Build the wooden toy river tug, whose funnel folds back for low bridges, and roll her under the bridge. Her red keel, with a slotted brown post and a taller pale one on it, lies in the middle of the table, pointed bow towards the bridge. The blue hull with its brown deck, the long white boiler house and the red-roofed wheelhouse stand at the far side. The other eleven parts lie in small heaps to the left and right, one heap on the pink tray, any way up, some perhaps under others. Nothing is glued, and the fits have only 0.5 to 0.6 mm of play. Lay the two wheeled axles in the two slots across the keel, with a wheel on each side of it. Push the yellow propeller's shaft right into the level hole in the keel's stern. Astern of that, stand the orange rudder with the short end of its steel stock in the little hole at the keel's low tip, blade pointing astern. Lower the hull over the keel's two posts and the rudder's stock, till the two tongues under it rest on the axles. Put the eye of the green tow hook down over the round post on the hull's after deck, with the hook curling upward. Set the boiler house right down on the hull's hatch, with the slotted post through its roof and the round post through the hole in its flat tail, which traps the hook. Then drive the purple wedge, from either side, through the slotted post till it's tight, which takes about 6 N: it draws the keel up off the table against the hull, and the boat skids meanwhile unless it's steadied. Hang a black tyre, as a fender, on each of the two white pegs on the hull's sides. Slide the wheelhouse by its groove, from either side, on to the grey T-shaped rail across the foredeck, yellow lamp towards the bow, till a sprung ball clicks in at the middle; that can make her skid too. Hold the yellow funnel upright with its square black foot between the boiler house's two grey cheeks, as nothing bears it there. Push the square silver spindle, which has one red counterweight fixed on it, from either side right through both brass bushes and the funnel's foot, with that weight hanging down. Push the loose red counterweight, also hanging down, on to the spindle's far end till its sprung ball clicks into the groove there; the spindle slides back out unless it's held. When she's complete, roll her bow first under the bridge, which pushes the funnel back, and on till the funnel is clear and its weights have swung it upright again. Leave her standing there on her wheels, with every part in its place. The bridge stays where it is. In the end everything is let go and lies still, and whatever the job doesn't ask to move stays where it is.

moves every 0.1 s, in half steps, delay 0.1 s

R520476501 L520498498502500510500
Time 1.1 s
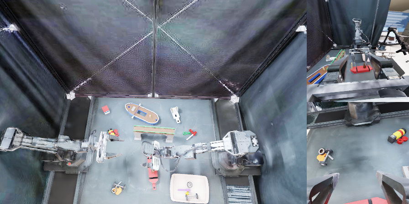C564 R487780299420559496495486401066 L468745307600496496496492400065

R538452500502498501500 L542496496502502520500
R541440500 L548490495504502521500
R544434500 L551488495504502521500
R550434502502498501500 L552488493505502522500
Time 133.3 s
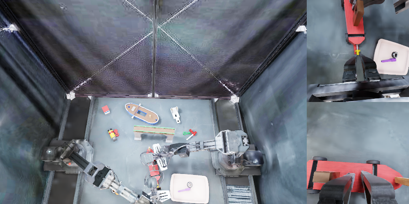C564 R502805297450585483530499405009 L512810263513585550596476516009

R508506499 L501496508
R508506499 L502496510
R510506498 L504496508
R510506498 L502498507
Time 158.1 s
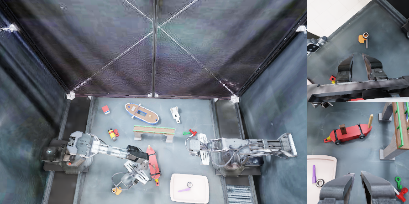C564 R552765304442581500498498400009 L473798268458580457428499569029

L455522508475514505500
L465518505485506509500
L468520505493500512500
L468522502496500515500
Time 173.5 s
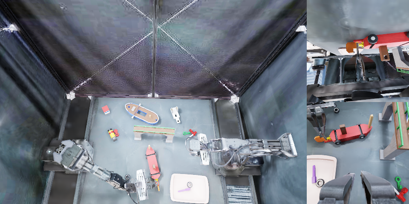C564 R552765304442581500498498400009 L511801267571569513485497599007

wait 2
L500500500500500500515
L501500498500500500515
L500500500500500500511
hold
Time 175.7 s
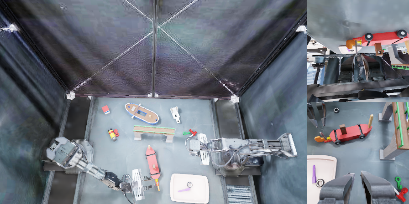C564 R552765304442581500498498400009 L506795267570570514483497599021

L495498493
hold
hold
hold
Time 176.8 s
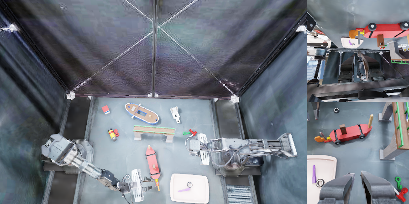C564 R552765304442581500498498400009 L507783265576565510482506598021

L532370521476486476528
L532390549474476481516
L533410573472468487500
L530434586472466493500
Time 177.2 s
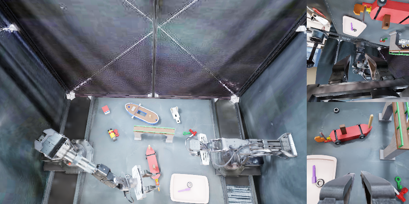C564 R552765304442581500498498400009 L511763269582557509474522594048

L526448588475466496500
L520460570480474496500
L519470572481474498500
L517474578480472499500
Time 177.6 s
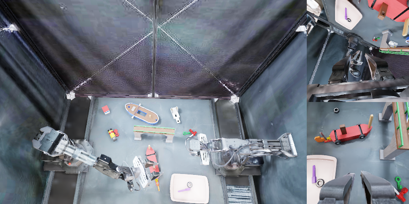C564 R552765304442581500498498400009 L514756282580557516458534584048

L516480572482474501500
L514480575480472499500
L511482581478470498500
L510482570481474498500
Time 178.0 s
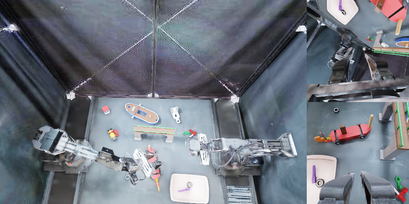C564 R552765304442581500498498400009 L515754294576561522446541573048

L509486574480472499500
L506490579477470500500
L506492569482476501500
L505496573480474499500
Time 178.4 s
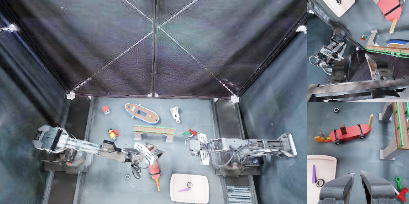C564 R552765304442581500498498400009 L516753306571565527435547559048

L502496577477472500500
L503496569482474501500
L501498572480474499500
L498504576477472500500
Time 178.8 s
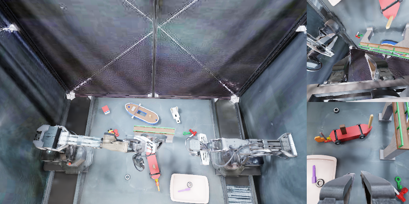C564 R552765304442581500498498400009 L514753318566569529427552544048

L500506567482476501500
L497508570479474501500
L497514574476472501500
L498512563480476502500
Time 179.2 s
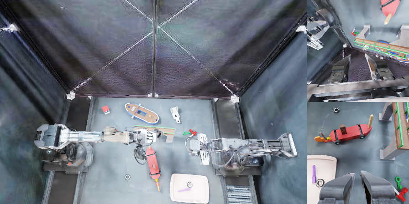C564 R552765304442581500498498400009 L513754328562573530421556527048

L495514570479474501500
L492516573474472500500
L495512560480476499500
L490512569478474498500
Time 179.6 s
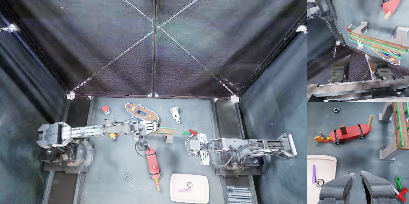C564 R552765304442581500498498400009 L510756339556577529418557508048

L488516572473470499500
L493512556478476498500
L488514565478474498500
L483520569474472497500
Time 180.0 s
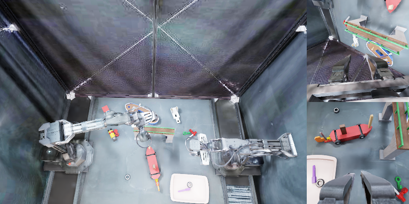C564 R552765304442581500498498400009 L507758350553581526418557490048

L490516554478478498500
L485514563477476497500
L483516566471474495500
L477520574468468492500
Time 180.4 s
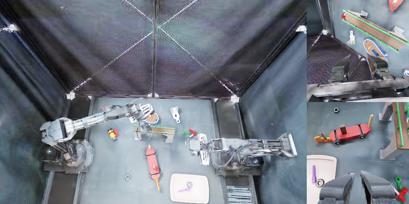C564 R552765304442581500498498400009 L504760358550584521421554472049

L471520584466464491500
L470522579465466492500
L469526573465468492500
L469530567463468491500
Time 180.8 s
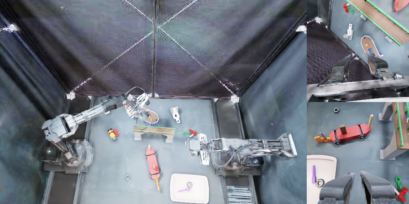C564 R552765304442581500498498400009 L497764370550586514430549448049

L467530566463468491500
L467538560463470491500
L466546552462470493500
L468562533464476497500
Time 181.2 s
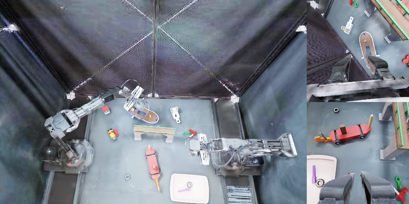C564 R552765304442581500498498400009 L491769380552586504443538427049

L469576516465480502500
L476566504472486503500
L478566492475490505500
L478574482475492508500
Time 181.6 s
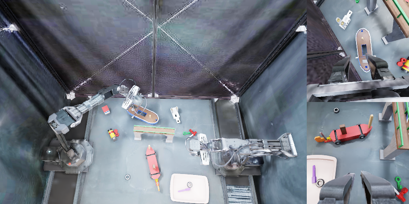C564 R552765304442581500498498400009 L486779382551586494450524417049

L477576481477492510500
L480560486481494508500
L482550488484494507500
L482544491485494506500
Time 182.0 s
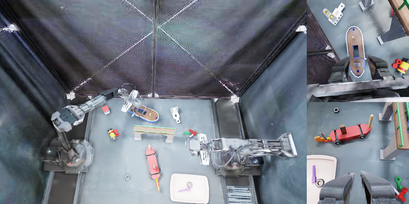C564 R552765304442581500498498400009 L483790379547587486450513414049

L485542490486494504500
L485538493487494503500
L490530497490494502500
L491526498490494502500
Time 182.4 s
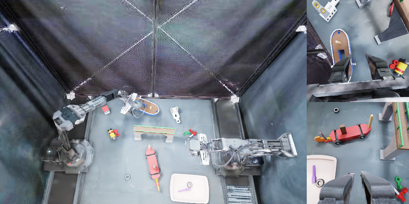C564 R552765304442581500498498400009 L481795376545587481451506413049

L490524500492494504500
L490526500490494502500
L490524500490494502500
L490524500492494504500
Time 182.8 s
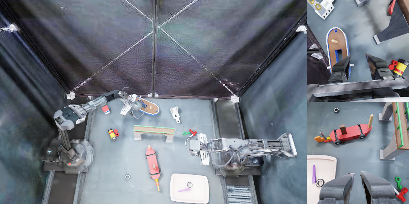C564 R552765304442581500498498400009 L480798375543587479452503413049

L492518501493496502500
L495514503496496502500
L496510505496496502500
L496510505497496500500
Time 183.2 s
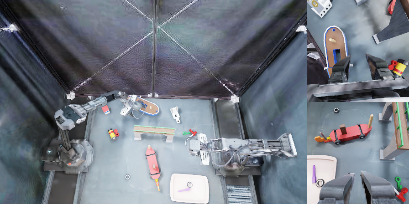C564 R552765304442581500498498400009 L479799374543588477452501412049

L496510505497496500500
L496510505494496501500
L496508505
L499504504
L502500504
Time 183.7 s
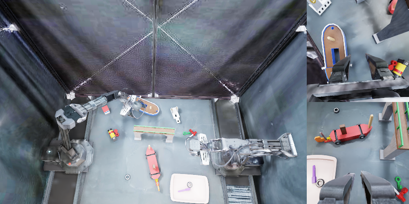C564 R552765304442581500498498400009 L479801374542587476453499412049

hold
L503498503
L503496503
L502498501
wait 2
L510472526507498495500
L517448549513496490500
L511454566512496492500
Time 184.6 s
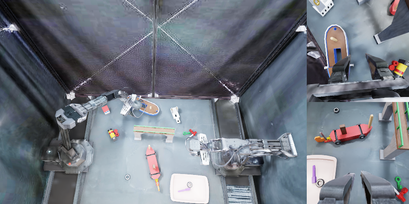C564 R552765304442581500498498400009 L480799377544587478453501411049

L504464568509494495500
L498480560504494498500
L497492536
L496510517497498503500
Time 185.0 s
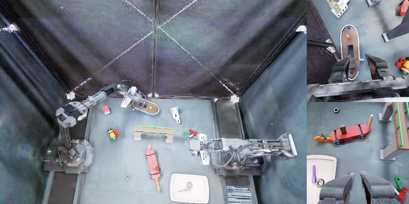C564 R552765304442581500498498400009 L481793387548586483456507410049

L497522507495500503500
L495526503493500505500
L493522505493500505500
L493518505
